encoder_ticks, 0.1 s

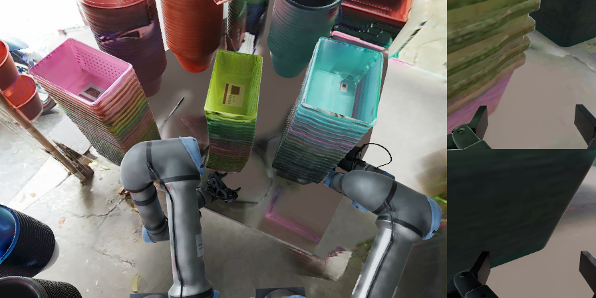R joints -125 -173 -71 5 155 -57, 668 -533 27, 70 62 -36, 66 -75 0, 88. L joints -84 -164 -123 60 42 37, 514 -80 49, 52 -70 -49, -80 -60 1, 87. Camera 71 0 1188, 47 -3 -88, -4 -100 2
628,83,1239,2109,3812,1405,88,1092,180,646,2733,2520,2473,87

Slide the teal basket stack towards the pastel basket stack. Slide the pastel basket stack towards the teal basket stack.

630,89,1236,2111,3814,1407,88,1092,188,647,2729,2521,2473,87
